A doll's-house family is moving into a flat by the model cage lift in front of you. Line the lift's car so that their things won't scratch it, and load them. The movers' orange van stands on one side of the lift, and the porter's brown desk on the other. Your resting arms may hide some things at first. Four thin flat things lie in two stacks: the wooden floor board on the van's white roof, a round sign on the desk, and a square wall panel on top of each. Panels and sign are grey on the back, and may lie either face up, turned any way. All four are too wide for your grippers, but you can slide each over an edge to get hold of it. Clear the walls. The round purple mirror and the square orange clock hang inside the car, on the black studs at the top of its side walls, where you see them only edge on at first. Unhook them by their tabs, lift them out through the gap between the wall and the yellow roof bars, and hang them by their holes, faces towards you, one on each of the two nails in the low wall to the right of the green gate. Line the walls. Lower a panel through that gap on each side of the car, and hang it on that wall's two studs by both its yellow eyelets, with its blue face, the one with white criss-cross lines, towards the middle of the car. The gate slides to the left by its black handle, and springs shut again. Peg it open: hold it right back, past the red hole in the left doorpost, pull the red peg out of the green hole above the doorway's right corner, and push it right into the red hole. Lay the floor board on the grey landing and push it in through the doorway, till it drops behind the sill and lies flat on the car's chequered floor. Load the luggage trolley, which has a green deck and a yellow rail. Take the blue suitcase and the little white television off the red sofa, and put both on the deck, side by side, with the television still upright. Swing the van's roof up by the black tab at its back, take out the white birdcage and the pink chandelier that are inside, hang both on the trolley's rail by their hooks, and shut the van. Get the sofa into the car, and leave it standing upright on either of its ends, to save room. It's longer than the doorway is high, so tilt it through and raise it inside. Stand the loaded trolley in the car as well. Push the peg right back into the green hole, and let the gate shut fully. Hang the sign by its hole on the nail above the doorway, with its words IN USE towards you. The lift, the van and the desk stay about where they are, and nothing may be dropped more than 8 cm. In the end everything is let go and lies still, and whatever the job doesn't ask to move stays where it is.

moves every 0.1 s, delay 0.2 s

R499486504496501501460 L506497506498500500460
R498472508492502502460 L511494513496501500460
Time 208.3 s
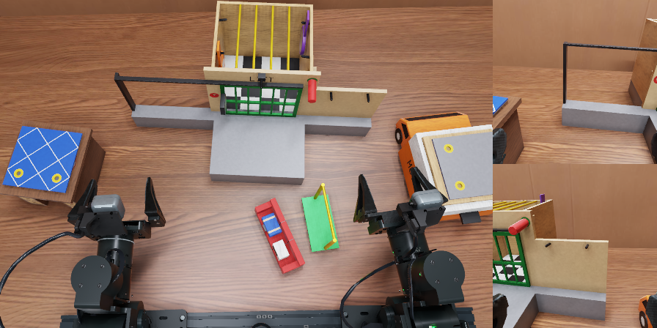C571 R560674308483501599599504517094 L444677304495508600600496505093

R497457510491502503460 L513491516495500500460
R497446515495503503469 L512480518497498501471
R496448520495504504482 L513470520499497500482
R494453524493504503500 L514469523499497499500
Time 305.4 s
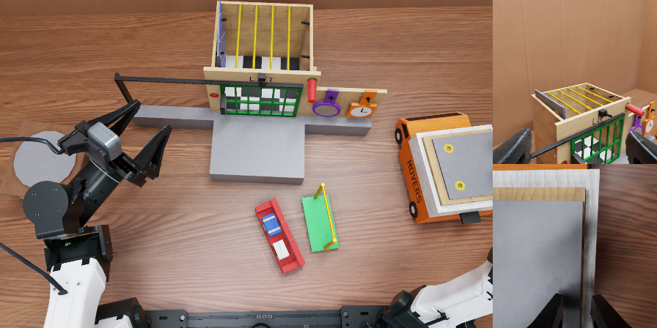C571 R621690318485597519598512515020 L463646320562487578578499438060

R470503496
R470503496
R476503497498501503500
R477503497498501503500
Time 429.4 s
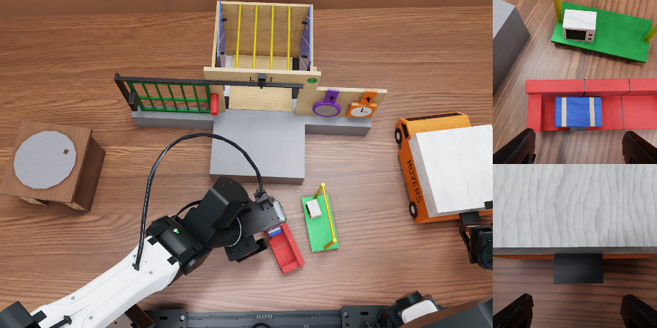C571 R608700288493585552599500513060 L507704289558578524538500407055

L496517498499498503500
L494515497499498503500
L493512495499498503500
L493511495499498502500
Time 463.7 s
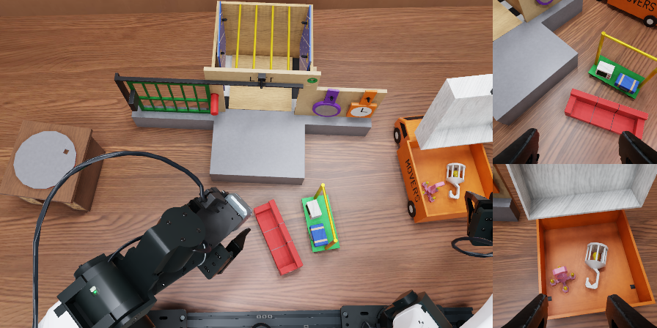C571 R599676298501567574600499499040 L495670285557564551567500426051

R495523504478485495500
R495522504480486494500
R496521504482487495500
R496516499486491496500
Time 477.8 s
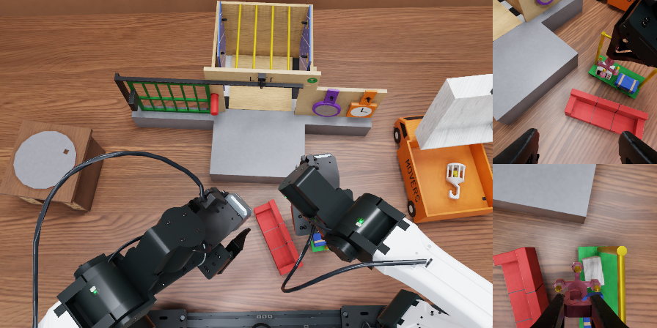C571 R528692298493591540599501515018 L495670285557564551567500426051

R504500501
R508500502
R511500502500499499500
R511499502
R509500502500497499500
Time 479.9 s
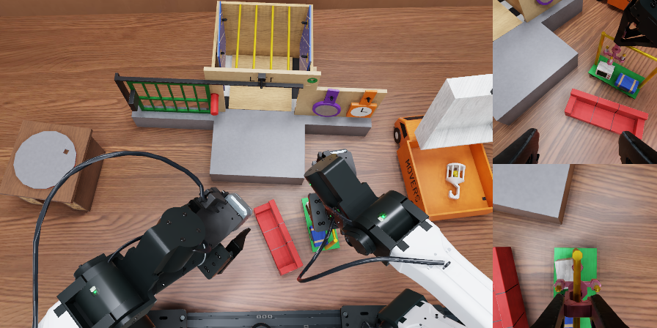C571 R536693300494592539598499518018 L495670285557564551567500426051

R499506500
R499504500
R500504500
R500504500
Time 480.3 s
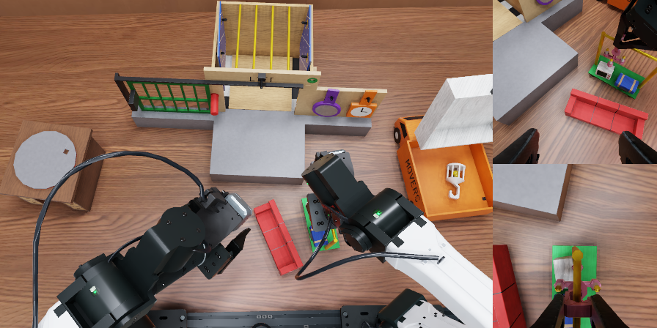C571 R536695300495593537598498518018 L495670285557564551567500426051

R500504500
R500504500
R500504500
R500504500
R500503500
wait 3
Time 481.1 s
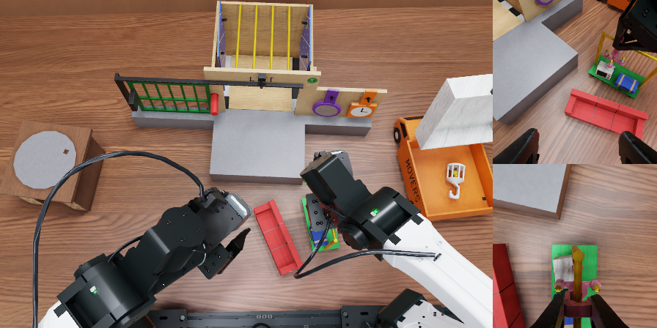C571 R536696300496593536598497518018 L495670285557564551567500426051

R500500500500500500518
R500500500500500500518
R500500500500500500510
hold
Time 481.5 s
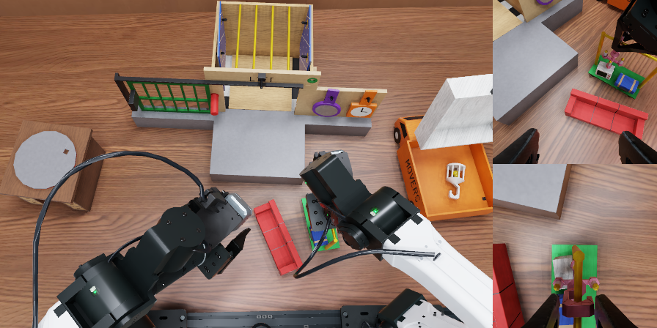C571 R536696300496593536598497518025 L495670285557564551567500426051

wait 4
R500491499
R500481498
R499472498
R495462503503500503500
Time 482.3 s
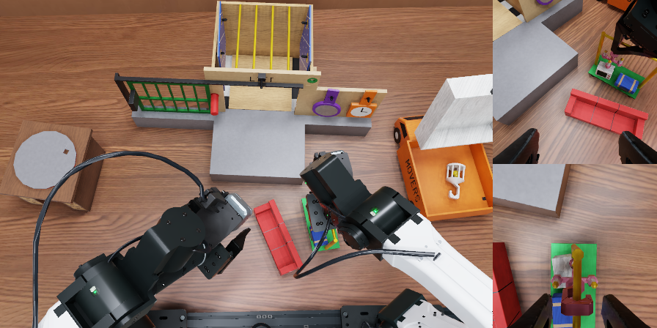C571 R537696299497594534598496518035 L495670285557564551567500426051

R496455501504501503518
R498450498505501503518
R512463503507504504509
R525480508509506504500
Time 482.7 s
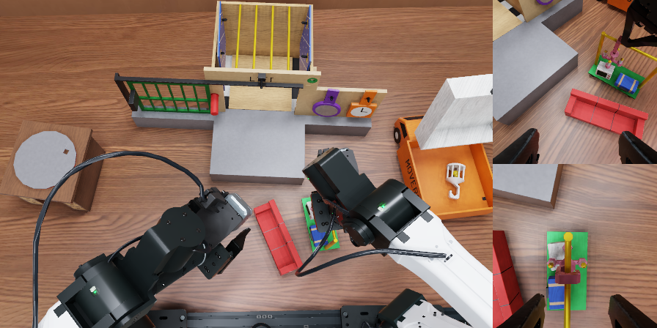C571 R538690297499595531598494519044 L495670285557564551567500426051

R536493509508506503500
R540504506506505501500
R539509504505503500500
R538510504505502499500
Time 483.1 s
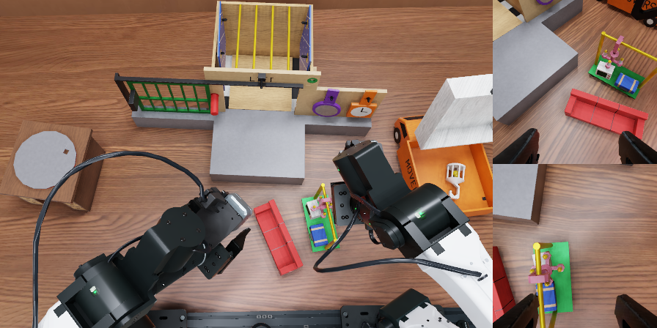C571 R545682300498592538599497510053 L495670285557564551567500426051

R524505501503499499500
R523505502503499499500
R528507504504500500500
R536509504505502500500
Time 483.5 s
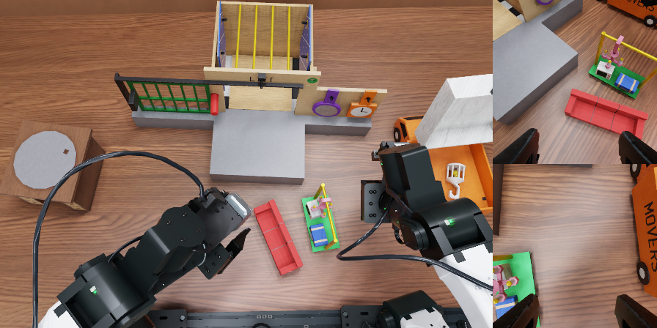C571 R559686302502590543600497502053 L495670285557564551567500426051

R523506501503499500500
R521506502503498500500
R526507505504499501500
R533509505505501500500
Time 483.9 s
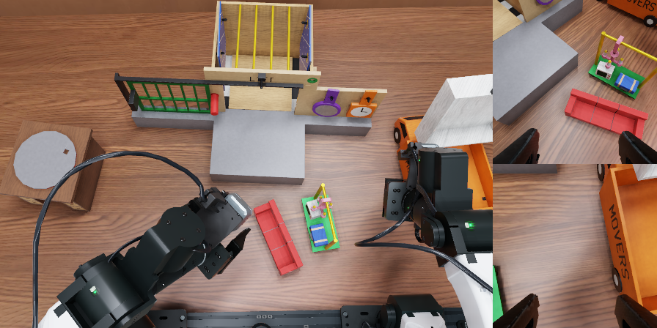C571 R570689304506589546600496495053 L495670285557564551567500426051

R520506503503498500500
R519507503503498501500
R525508506504500501500
R532512506504502501500
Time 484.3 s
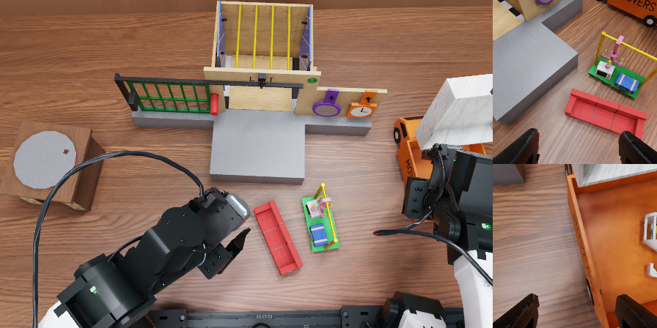C571 R581692305508586550599497489053 L495670285557564551567500426051

R519509503
R519509503502498501500
R524508506504500501500
R529511506504501502500
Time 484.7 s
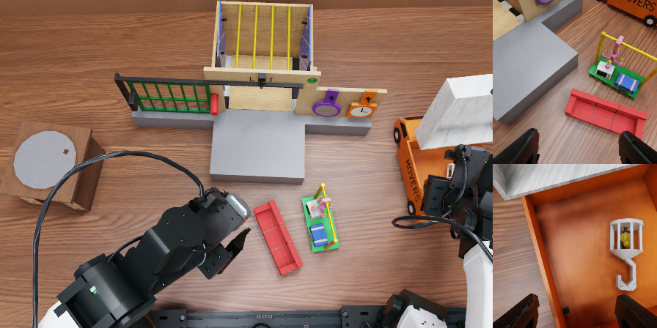C571 R592695308511584553599497483053 L495670285557564551567500426051

R517509503502500502500
R512508504502499502500
R511506506503499501500
R513507506
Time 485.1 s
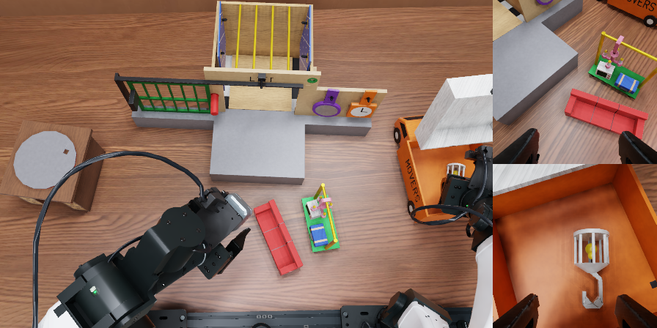C571 R602698309513582556598498479053 L495670285557564551567500426051

R506506503
R502506505
R500505507502498501500
R499507507
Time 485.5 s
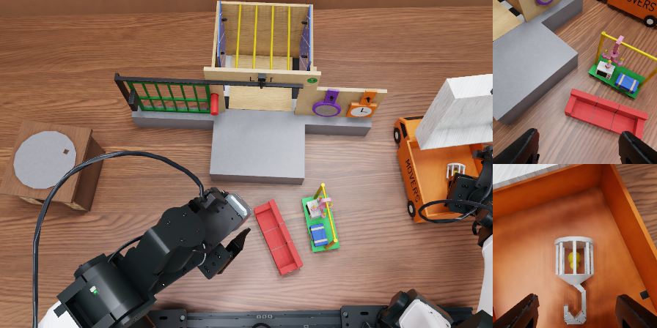C571 R606701311514581557598499478053 L495670285557564551567500426051

R497505504
R497505504
R498505505
R497507505
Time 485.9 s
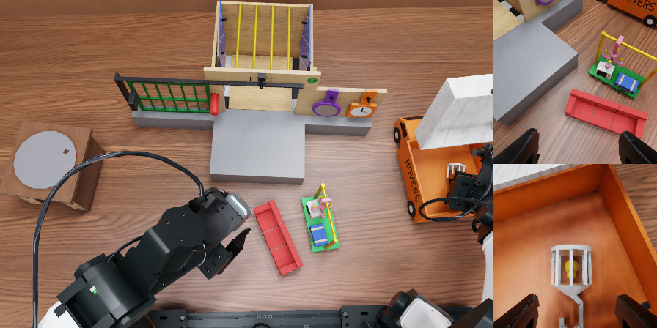C571 R608702312514581557598499478053 L495670285557564551567500426051

R497507505
R497504503
R496502502
R496500502
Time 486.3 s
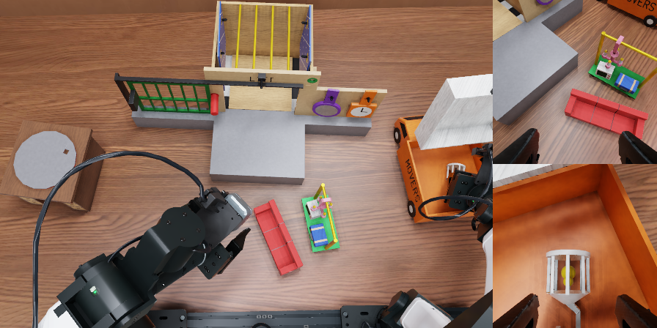C571 R608704314514581558598499478053 L495670285557564551567500426051

R496500502
R496500502
R496500502
R496500502
R496500502
R496500502
R497500501
hold
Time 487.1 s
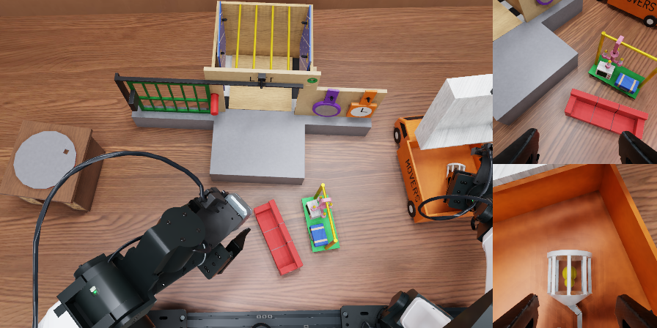C571 R608705314513581558598499479053 L495670285557564551567500426051

hold
hold
R500504503
R500507506
R500511507
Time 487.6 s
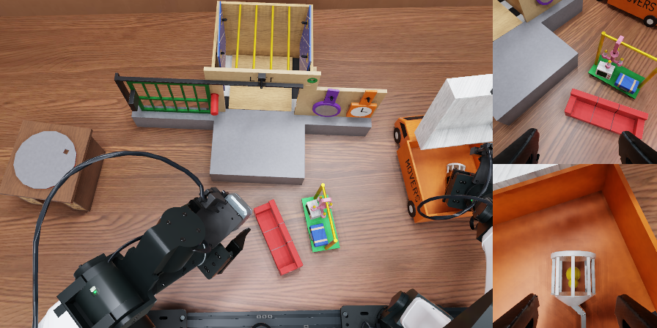C571 R607705314513580558598500479053 L495670285557564551567500426051

R501511506
R502511505
R502509504499502500500
R502508503
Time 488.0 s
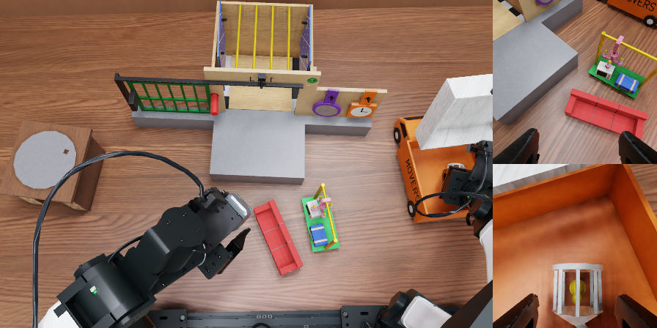C571 R607708317512580559598501480053 L495670285557564551567500426051

R502507503
R504508503
R504508503
R504506501499502498500
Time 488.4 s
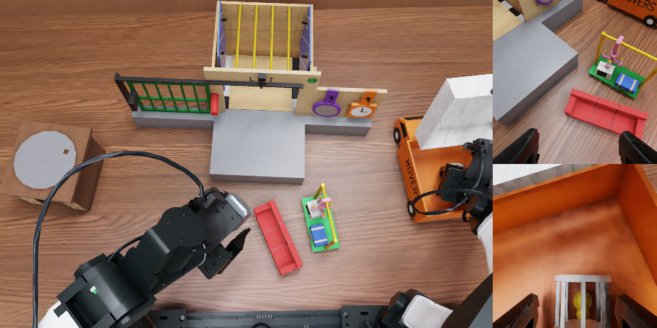C571 R607710319511580559598502480053 L495670285557564551567500426051

R503503499
R504502498498502498500
R504501498498502498500
R504500499
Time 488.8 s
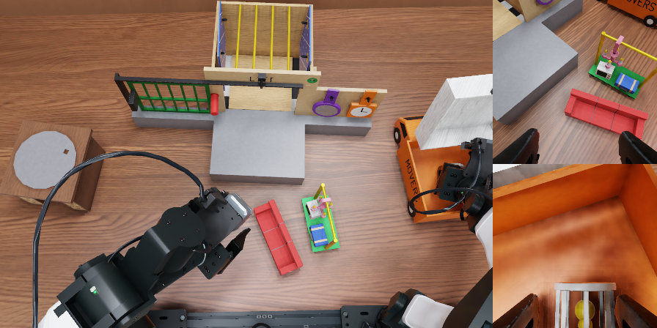C571 R607712320511580559598502479053 L495670285557564551567500426051

R504500499
R504500499
R505500499
R504500499
R504500499
R504500499
R504500499
R505500499
R504500499
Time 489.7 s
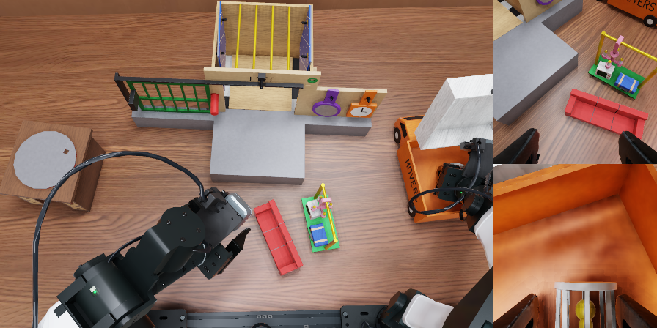C571 R607712320511580559598501479053 L495670285557564551567500426051

R503499500
R503499500
R502499500
R502499500
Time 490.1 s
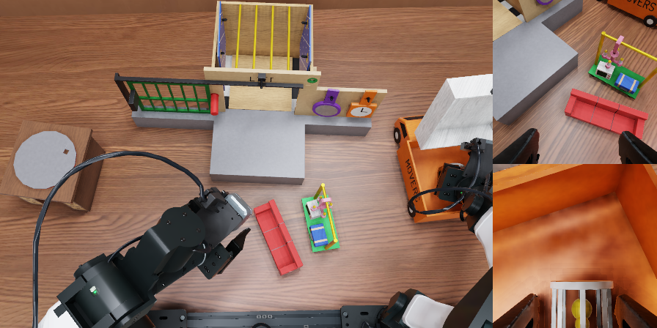C571 R607712319513581558598500478053 L495670285557564551567500426051

R502499500
R502499500
R502499500
R502498500
R502498501
R502498501
R502498501
R501498501
R501498501501500500474 L503500514501506501490
R502498501501500500474 L506500529502513501490
R501498501501500500488 L508499526503516501495
R501498501501500500493 L514497524503524501500
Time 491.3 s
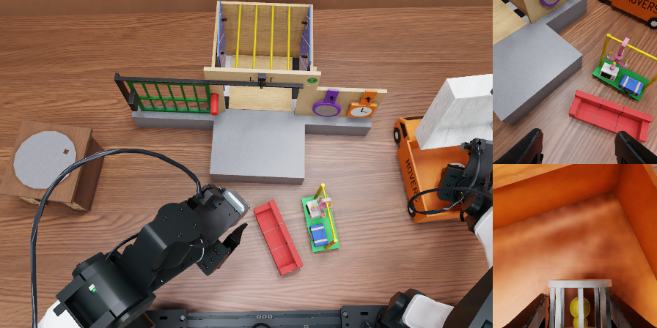C571 R608712319513581557598500478037 L493670289556564553568500427043

R501498501501500500493 L517492526505527500500
R501498501501500500493 L517487525507525498500
R501488500 L517489525507527498500
R501478498 L517488529507528498500
